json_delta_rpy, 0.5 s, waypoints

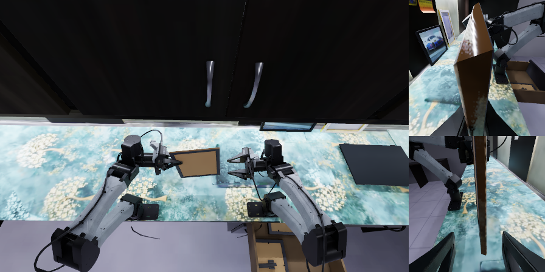R 139 -116 394, 1 99 -17, 99 -2 -10, 55. L 147 97 443, 1 -99 -14, -100 -2 6, 11. Camera -158 13 1112, 53 -3 -85, -2 -100 2

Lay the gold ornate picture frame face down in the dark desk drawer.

{"right": {"position": {"x": 0.5, "y": 1.3, "z": 17.5}, "rotation": {"roll": 2.4, "pitch": -6.0, "yaw": 1.1}, "grip": 0.57}, "left": {"position": {"x": -2.3, "y": -0.5, "z": 5.7}, "rotation": {"roll": -0.7, "pitch": -2.4, "yaw": -1.3}, "grip": 0.00}}
